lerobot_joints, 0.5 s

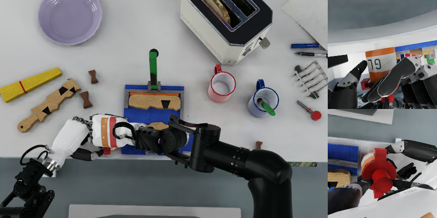R joints 71 2 -8 64 -128 -6 8, 352 126 90, -4 22 -97, -13 97 23, 26, tips -50 107 195, -57 155 213, -54 106 159, -75 108 152, -95 111 146. L joints -4 16 -54 -63 117 18 -24, 354 140 27, 3 -93 -37, 99 -4 16, 53, tips 33 100 189, 37 184 197, 42 129 142, 58 138 132, 77 145 123. Camera 166 -37 1260, 22 1 -97, 3 -100 0
{"right_j1.pos": 71.1, "right_j2.pos": 2.4, "right_j3.pos": -7.9, "right_j4.pos": 64.1, "right_j5.pos": -128.0, "right_j6.pos": -6.4, "right_j7.pos": 8.3, "right_grip.pos": 27, "right_thumb_x.pos": -50.2, "right_thumb_y.pos": 107.5, "right_thumb_z.pos": 195.3, "right_index_x.pos": -57.1, "right_index_y.pos": 155.4, "right_index_z.pos": 212.9, "right_middle_x.pos": -54.5, "right_middle_y.pos": 106.2, "right_middle_z.pos": 158.5, "right_ring_x.pos": -75.0, "right_ring_y.pos": 107.6, "right_ring_z.pos": 151.6, "right_little_x.pos": -95.5, "right_little_y.pos": 111.2, "right_little_z.pos": 145.7, "left_j1.pos": -4.0, "left_j2.pos": 16.4, "left_j3.pos": -54.3, "left_j4.pos": -63.3, "left_j5.pos": 116.5, "left_j6.pos": 17.8, "left_j7.pos": -24.4, "left_grip.pos": 52, "left_thumb_x.pos": 33.5, "left_thumb_y.pos": 100.1, "left_thumb_z.pos": 188.7, "left_index_x.pos": 37.1, "left_index_y.pos": 184.1, "left_index_z.pos": 197.0, "left_middle_x.pos": 42.2, "left_middle_y.pos": 128.8, "left_middle_z.pos": 141.8, "left_ring_x.pos": 57.6, "left_ring_y.pos": 137.9, "left_ring_z.pos": 132.1, "left_little_x.pos": 77.0, "left_little_y.pos": 145.4, "left_little_z.pos": 122.8}

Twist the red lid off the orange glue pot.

{"right_j1.pos": 71.4, "right_j2.pos": 2.1, "right_j3.pos": -7.6, "right_j4.pos": 64.6, "right_j5.pos": -127.9, "right_j6.pos": -6.3, "right_j7.pos": 8.1, "right_grip.pos": 0, "right_thumb_x.pos": -50.2, "right_thumb_y.pos": 107.4, "right_thumb_z.pos": 195.3, "right_index_x.pos": -57.1, "right_index_y.pos": 155.2, "right_index_z.pos": 212.9, "right_middle_x.pos": -54.5, "right_middle_y.pos": 106.2, "right_middle_z.pos": 158.5, "right_ring_x.pos": -75.0, "right_ring_y.pos": 107.6, "right_ring_z.pos": 151.6, "right_little_x.pos": -95.5, "right_little_y.pos": 111.2, "right_little_z.pos": 145.7, "left_j1.pos": -4.1, "left_j2.pos": 16.6, "left_j3.pos": -54.1, "left_j4.pos": -63.4, "left_j5.pos": 116.5, "left_j6.pos": 17.8, "left_j7.pos": -24.4, "left_grip.pos": 8, "left_thumb_x.pos": 33.5, "left_thumb_y.pos": 100.0, "left_thumb_z.pos": 188.7, "left_index_x.pos": 37.1, "left_index_y.pos": 184.2, "left_index_z.pos": 197.0, "left_middle_x.pos": 42.2, "left_middle_y.pos": 128.8, "left_middle_z.pos": 141.8, "left_ring_x.pos": 57.6, "left_ring_y.pos": 137.9, "left_ring_z.pos": 132.0, "left_little_x.pos": 77.0, "left_little_y.pos": 145.4, "left_little_z.pos": 122.8}
